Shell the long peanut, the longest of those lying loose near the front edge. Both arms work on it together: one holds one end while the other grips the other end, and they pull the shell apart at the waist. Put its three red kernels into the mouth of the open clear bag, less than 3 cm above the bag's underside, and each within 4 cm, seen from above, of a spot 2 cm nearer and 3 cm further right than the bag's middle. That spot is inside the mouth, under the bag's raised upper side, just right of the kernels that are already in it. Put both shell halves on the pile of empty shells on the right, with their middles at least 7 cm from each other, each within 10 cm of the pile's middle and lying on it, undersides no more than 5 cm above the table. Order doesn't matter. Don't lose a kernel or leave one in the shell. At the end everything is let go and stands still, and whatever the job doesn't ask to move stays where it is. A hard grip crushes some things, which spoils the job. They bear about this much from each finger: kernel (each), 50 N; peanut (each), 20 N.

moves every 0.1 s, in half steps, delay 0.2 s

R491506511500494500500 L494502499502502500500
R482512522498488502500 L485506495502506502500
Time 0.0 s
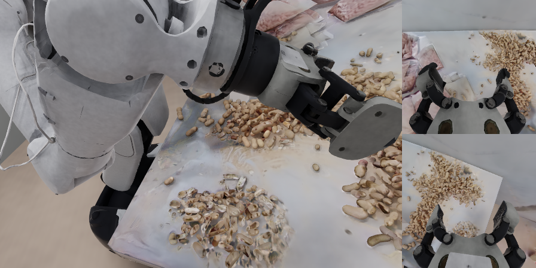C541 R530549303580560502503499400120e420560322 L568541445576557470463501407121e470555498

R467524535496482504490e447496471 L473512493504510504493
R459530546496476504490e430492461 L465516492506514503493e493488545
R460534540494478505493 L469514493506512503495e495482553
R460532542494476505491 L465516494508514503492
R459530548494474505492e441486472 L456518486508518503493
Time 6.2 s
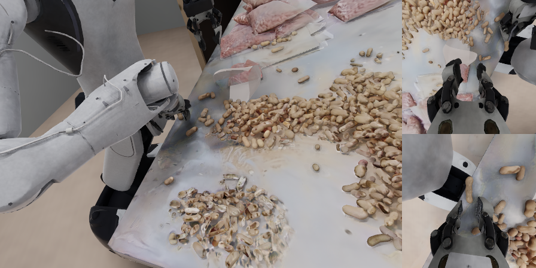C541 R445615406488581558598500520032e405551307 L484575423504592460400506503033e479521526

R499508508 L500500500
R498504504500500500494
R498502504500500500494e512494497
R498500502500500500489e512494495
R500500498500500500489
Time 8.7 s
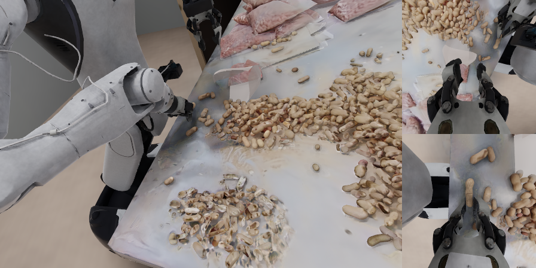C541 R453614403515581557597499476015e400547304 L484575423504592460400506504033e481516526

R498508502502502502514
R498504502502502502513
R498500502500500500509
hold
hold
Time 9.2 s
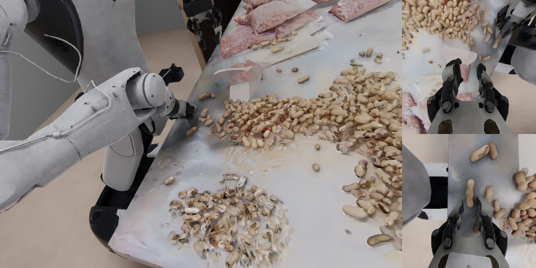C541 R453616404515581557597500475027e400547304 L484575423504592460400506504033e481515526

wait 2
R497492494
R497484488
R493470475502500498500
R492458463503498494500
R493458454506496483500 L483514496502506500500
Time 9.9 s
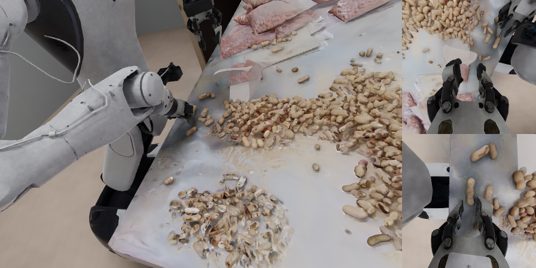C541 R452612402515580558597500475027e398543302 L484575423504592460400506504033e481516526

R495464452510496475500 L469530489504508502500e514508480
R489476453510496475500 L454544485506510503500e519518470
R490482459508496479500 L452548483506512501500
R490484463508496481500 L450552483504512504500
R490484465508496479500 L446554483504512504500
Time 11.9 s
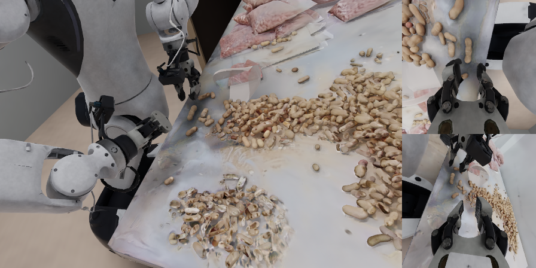C541 R447587368549525584573435477027e381504292 L455608415493595470403500525033e486533507

R496496484503498492500
R497498488
R497498488502500496500
R499494486503500492500
R499496486503500492500
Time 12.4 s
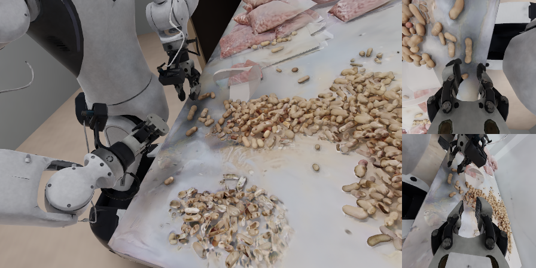C541 R447586365549520585569431476027e381504292 L455608415493595470403500525033e486533507

R499500492
R498502496
hold
hold
L500510498500504500500
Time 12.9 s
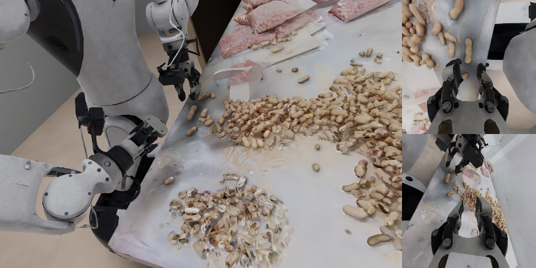C541 R447585363550517585566429475027e381505292 L455608415493595470403500525033e486534506

L500522496
L500532498500504500500
L500536498500506502500
L500530500
L502524500
L500518500
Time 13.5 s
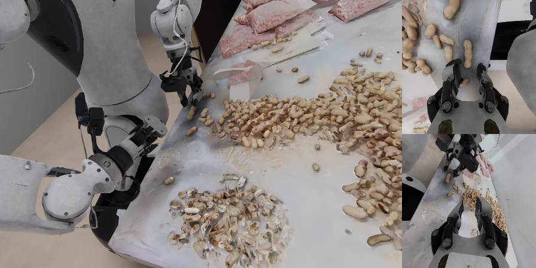C541 R447585363550517585566429475027e381505292 L456615414491595470404500529033e485535505

L498514502
L498506502502500500494
L500502500502500500494
L500500500500500500489
L502500500500498500489
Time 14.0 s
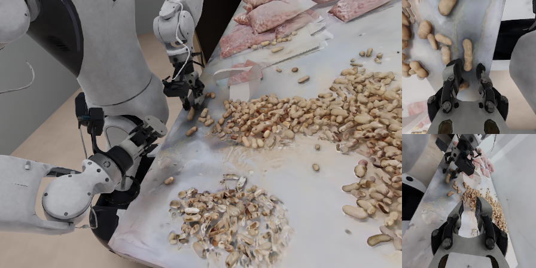C541 R447585363550517585566429475027e381505292 L455617414491595471404500529027e485536505

L500500500500498500489
L500500502500500500489
L500500502500500500491
L500500500500500500491
L500500500500500500494
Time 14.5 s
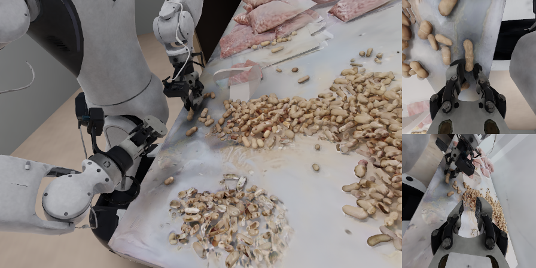C541 R447585363550517585566429475027e381505292 L455618414491595470404500529018e485536505

L500500500500500500504
L500492500
L500482500
L504466496504500498500
L507456493508498497500
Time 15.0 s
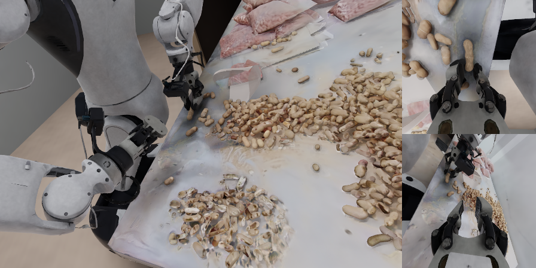C541 R447585363550517585566429475027e381505292 L455616414491595471404500529018e486536503

L510452483518498494500
L516456480527498491500
L521456472531500489500
L523460473533498489500e536460382
L523460471535498488500e543422369
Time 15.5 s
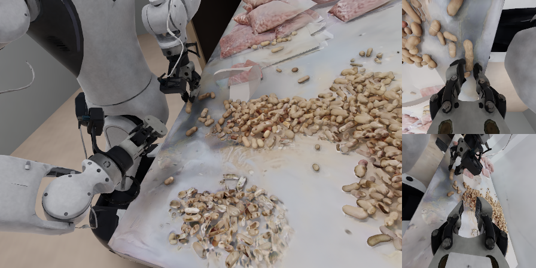C541 R447585363550517585566429475027e381505292 L458606413497600495404499527018e492530486

L532462477537498486500
R501504506 L530468481527500487500
R501508514 L524476483519500490500e506422421
R502520538 L505490487502498496500e507446467
R504530558 L497498486482500500500
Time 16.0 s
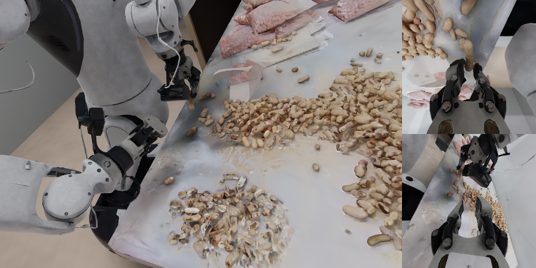C541 R447586364550517585566429475027e382506292 L461599409503598519403498525018e497518465

R501518546 L490502499486502503500
R503518546 L486504497484500504500e508474517
R503526550 L481506492479500506500e508472519
R502524554 L486502499480502504500
R501516534 L490502501488500503500
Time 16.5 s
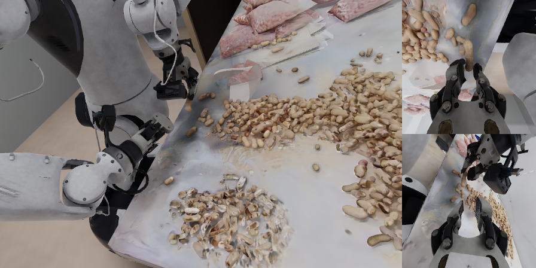C541 R447593377550517585566429476027e383515292 L458599406500600501403500525018e499511466

R501514528 L490502499488500503500
R501514526 L490504497486500503500e504494520
R501512526 L488504499488500505500e504496518
R502510520 L492502501490500503500
R502510516 L492500499492500503500
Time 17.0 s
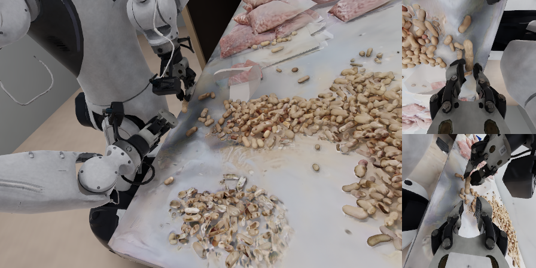C541 R448596384550517585566429475027e384522294 L456600405498599490403500525018e500510471

R500508516 L490502499492500503500
R499508514 L494502497492500501500
R499508514 L490502499490500503500
R501508514 L488502497488502503500
R501504510 L492502501492502503500
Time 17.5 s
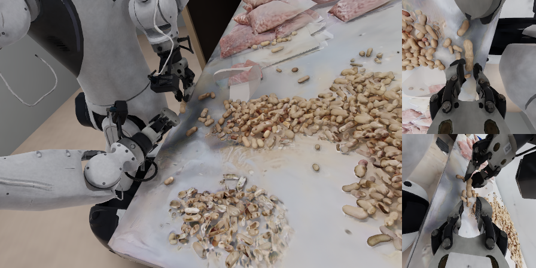C541 R448598387550517585566429475027e385525294 L455600404496598483403500525018e500510475

R500502504 L494502501
hold
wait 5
R505502508500494500500
R510504515498490500500
R520500520498490498500
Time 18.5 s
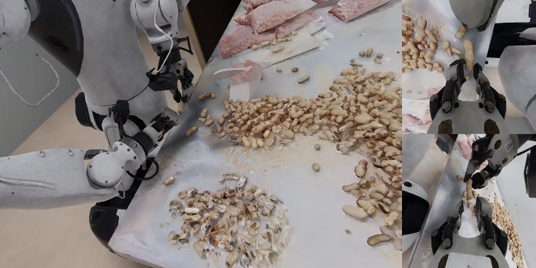C541 R448600389547518587568430477027e386528295 L454601404495598480403500525018e500511477

R522502522498490496500
R520502520500494496500
R518500518
R511500513
R509498509
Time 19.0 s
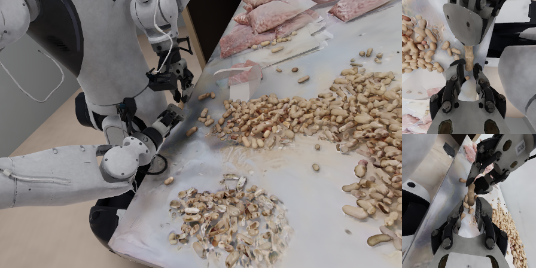C541 R451601394542518589568429482027e387532296 L454601404495598480403500525018e500511477

R506500503500500500494
R506498501500500500494
R504498500500500498489
R504496500500500498489
R504498500500500498490
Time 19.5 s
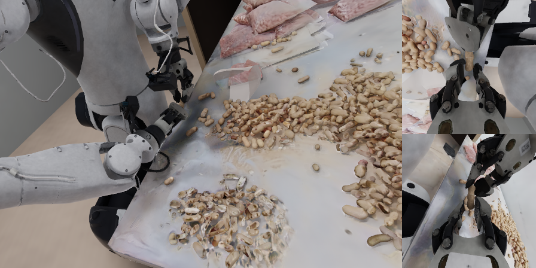C541 R452601395542518589568429482018e388533297 L454601404495598480403500525018e500511477

R504498500500500500491
R504498500500500500494
R504498500500502498494
R502498498500502498504 L502498502
R502498496 L500498504
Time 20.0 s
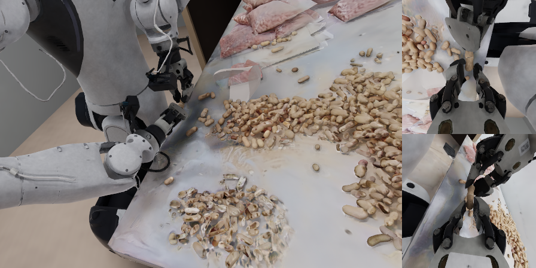C541 R452601395542518589568429482016e388533297 L454601404495598480403500525018e500511477

R499500492 L501498508
R499500488 L501500512
R499502488 L501500512
R497502492 L501500508
R496500480501500506500 L505506508502500498500
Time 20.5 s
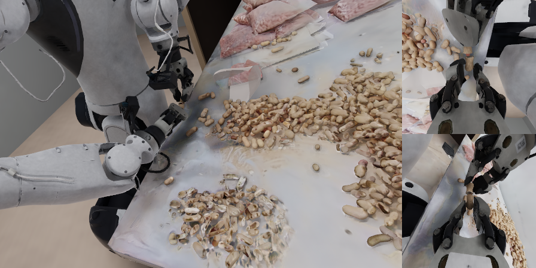C541 R452600394543518589568429482016e388531296 L454600406494598480403500525018e500511478

R495496466501500512500 L507514511504498498500
R495492446500502518500 L508522519508498497500
R493486434500502520500 L508530523510500497500
R493488434500502518500 L508530521508500499500
R493488434500504522500 L508532521512500497500
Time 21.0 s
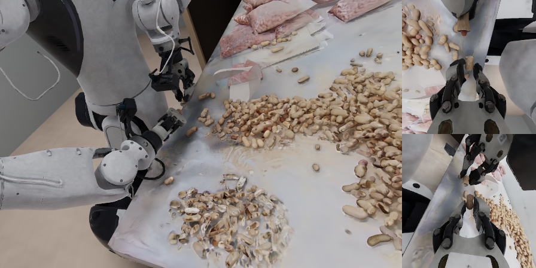C541 R451598382541522588577439479016e386524294 L455605409496599484403500525018e500512477

R493488430501504528500 L508534523516498496500
R497490448500502520500 L506524518512498497500
R501494470500504522500 L505516512520498496500
R500498480503504532500 L503514510529500493500
R505498487504504536500 L504512500533500491500
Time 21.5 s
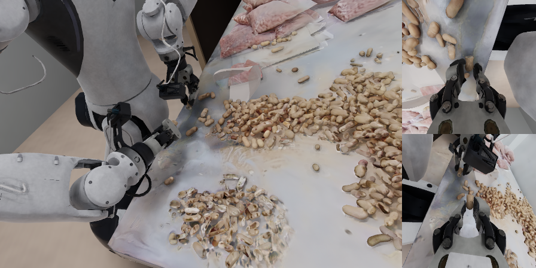C541 R450596371539529588587456476016e384514292 L456610414499600496403500525018e499513472

R507500493501506534500 L502508500535498490500
R506498497501506534500 L502506496527498491500
R504498498504504536500 L502506496521500494500
R506498497503504530500 L502496500514498497500e489470453
R508500499500504524500 L500488502506498499500e497456466
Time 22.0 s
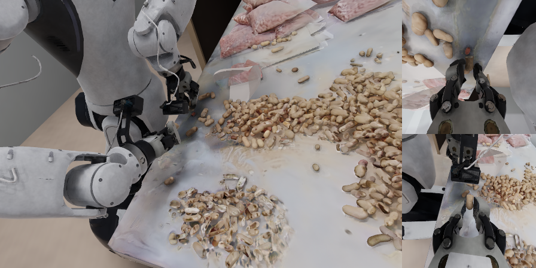C541 R451596369531538587595489471016e384512292 L456612414506597522403500526018e496513457

R504500502501502514500 L518464502496500496500
L517448508490498501500
L521436512482496504500
L527432513476496504500e526432580
L525444511480496504500e517438571
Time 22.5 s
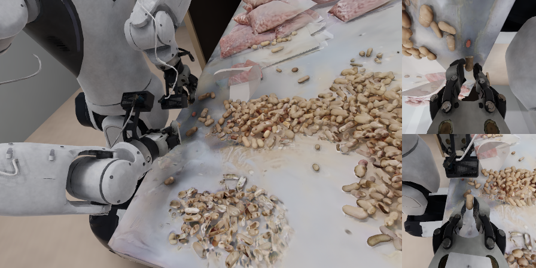C541 R452596369529540587595499469016e384512292 L459602416504599515403500524018e498503461

L531444511480496502500
L535440508474494505500
L535444506476494502500
R507502507 L540448500478492500500
R516504514 L546446493476490500500
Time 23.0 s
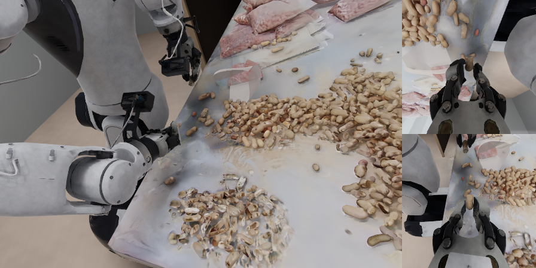C541 R452596369529540587595499469016e385513292 L465589418500600497402501520018e500493480

R518502516 L550450493478490500500
R533504529 L550450493478490500500e480496584
R549508543 L552448493474490501500e475502587
R549504545 L545454491476490500500
R549506543 L546454493478488500500
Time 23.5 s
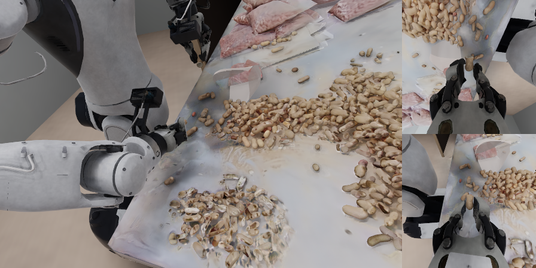C541 R458598375528541587595500469016e387519293 L477577416500597476401502512018e497489501

R553508545 L548450493478488498500
R555506549 L550450495478488500500
R555506549 L546450493476490500500
R555508551 L552448493476488500500
R555506549e533560531 L552450493476488500500
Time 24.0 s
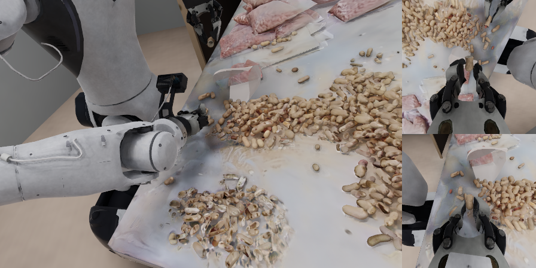C541 R471600387528541587595500469016e395533296 L488565414502590457400504503018e490489516

R551508551498500500500e534558533 L554448493476488500500
R546510556 L554448495476488500500
R540510554 L552450495478488500500e475516533
R530508539498500500500 L546458495480490500500e481516526
R517508526 L536466496482492502500
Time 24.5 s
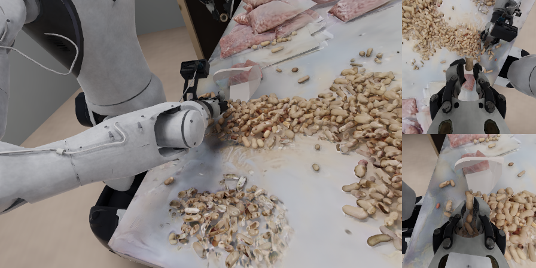C541 R483603401528542586595500469016e404546303 L501552411507578438400503493018e483490526

R508504519 L530472499486492503500
R506504518498500502500 L526476499490494501500
R505504514 L522482500492494501500
R507502509 L516486498492496501500
R504504504 L512488499494496501500
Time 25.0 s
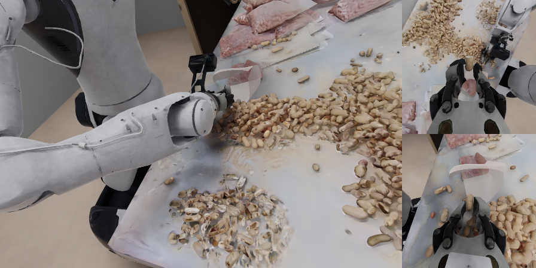C541 R486604406527543586595500470016e408549307 L507545410510571431401502488018e480492530

L512490501494496501500
R500502500 L514488501494496503500
R500502502 L514488501496496502500
L514488501496498500500
L508492501
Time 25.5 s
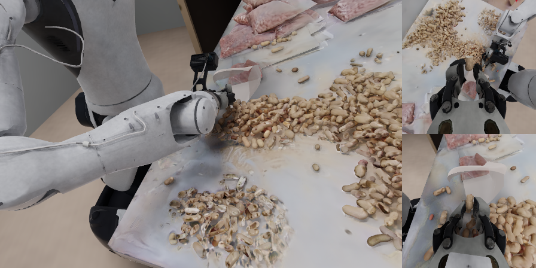C541 R486604406527543586595500470016e409550307 L509543410510569428401500486018e479492531

L506496501
hold
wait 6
R503504512496500500500
R508508523494500501500
R512508541494500503500
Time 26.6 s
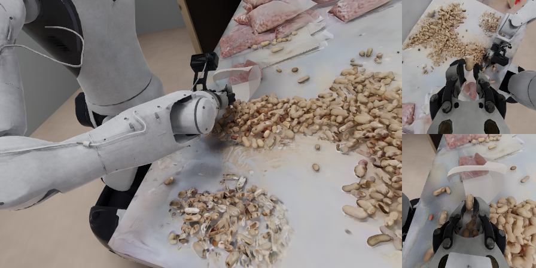C541 R486606407527545585595500469016e411551309 L510542410511568427401500486018e479492531

R517514547492500503500
R517514545488500503500
R516512539484500506500
R508506521477500508500
R505504506469498509500
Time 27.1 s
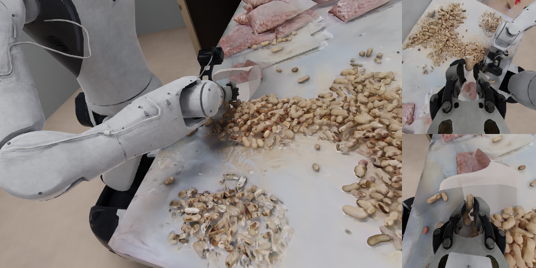C541 R489610417525557578595501469016e417555315 L510542410511568427401500485018e479492531

R502498500467498509500
R502496500467500509500
R500496500473498507500
R502496502479498506500
R502496500488500503500
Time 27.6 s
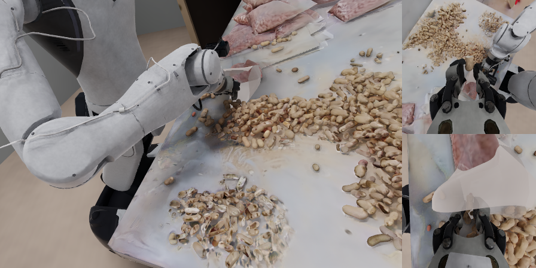C541 R489612416519579559595501469016e425555319 L510542410511568427401500485018e479492531

R502494502
R499490492
R498480484
R492456461506500497500
R486436441512500495500e450474445
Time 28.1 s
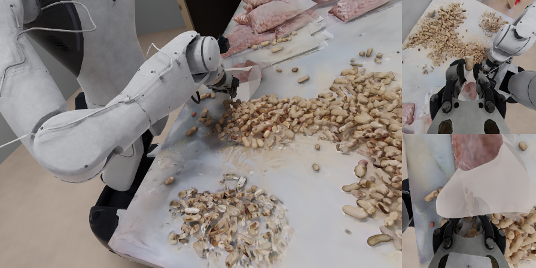C541 R488608414518580557595501469016e424553316 L510542410511568427401500485018e479492531

R482426425513500493500e435462432
R476422424518500494500
R481434432514502495500
R486450445510502495500
R491474473
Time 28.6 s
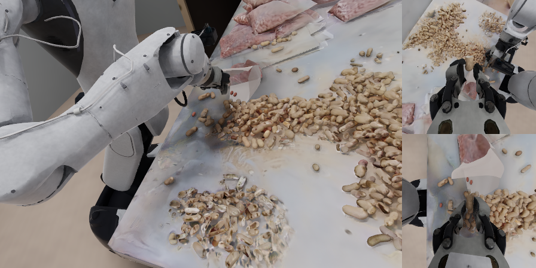C541 R484592399521572566595500469016e415546305 L510542410511568427401500485018e479492531

R499492488
hold
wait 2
R498500484 L498504496
R499500466 L497506492
R500504442498498502500 L488518477
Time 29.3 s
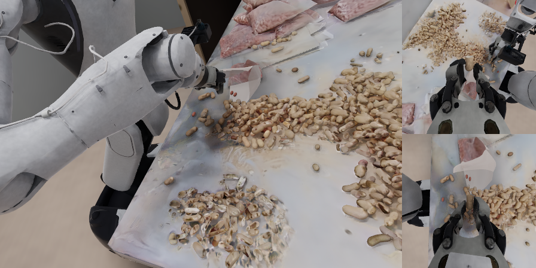C541 R483589395522570568595500470016e409540300 L510542410511568427401500485018e480492530

R503506427 L480530464
R506506423496500500500 L474534460
R506504423 L471538455
R504504425498500500500 L468542447
R506504421498498500500 L466546443
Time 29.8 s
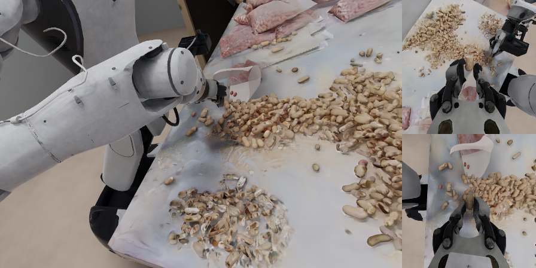C541 R482590378519571568596500473016e403533296 L506548400512567427401500484018e485494524

R505504447 L478532464
R506504445 L478532466e523526466
R502502438498498498500 L479538454e528532455
R504506419 L466544443
R503504447 L478528464
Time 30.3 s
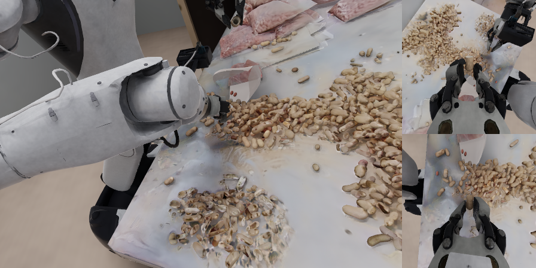C541 R482590364518572567597500475016e399528294 L501556390511568427401500485018e492497514

R503506447498500502500 L478532464
R500504438 L479538452
R506504419498500500500 L468546445
R504502445 L478530466
R504502437 L478530464
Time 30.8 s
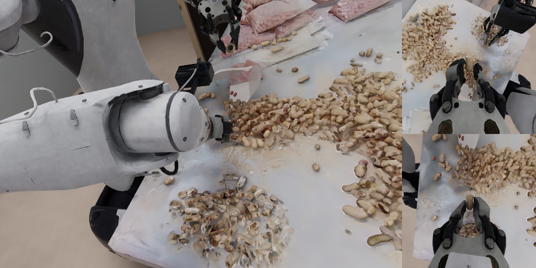C541 R482592349516572568597501476016e399521292 L495564377511568427401500485018e498504500

R505500427496498498500 L477536452
R505502413494498499500 L468546445e508546437
R507498435 L480532466e502536462
R507498433 L478530464
R505500429498498500500 L479532450
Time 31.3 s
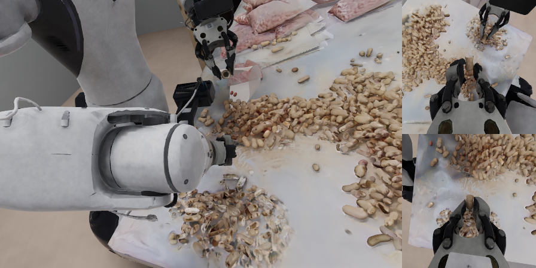C541 R482593335515573567597500477016e403510290 L491571368510568427401500486018e500509489

R504502417 L468542443
R504500443496500500500 L478530466
R503506449496498500500 L478530466
R500512442 L479536452
R501518428 L468546443
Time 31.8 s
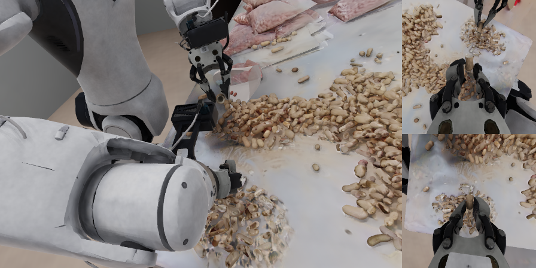C541 R482593321514573567598500480016e408503290 L487578357511568427401500485018e499516477

R499514454e529486505 L480530466e486534463
R497526466e535488506 L480530466e484534465
R494536462496498500500 L475536452
R491548453 L466542441
R491534471 L478530466
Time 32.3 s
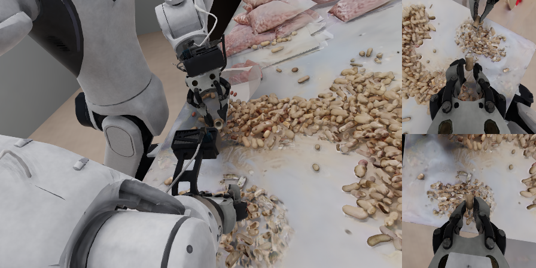C541 R482598309514574566598499480016e415503292 L481586345511568427401500485018e496522466

R492530483 L481530468
R497530490e531506511 L475538456
R495534488e535510512 L464546447
R493522489 L477532468
R495512494 L479532470
